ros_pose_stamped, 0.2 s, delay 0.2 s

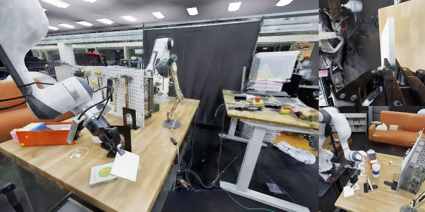R 447 -146 116, 1 -79 -61, 4 61 -79, 11. Camera 143 -470 444, 84 45 -31, 48 -88 3
pose: {position: {x: 0.4469, y: -0.1456, z: 0.1157}, orientation: {x: 0.017, y: 0.897, z: -0.442, w: 0.012}}
gripper: {position: 0.0109}

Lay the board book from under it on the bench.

pose: {position: {x: 0.4489, y: -0.1828, z: 0.0965}, orientation: {x: -0.032, y: 0.887, z: -0.460, w: 0.018}}
gripper: {position: 0.0002}
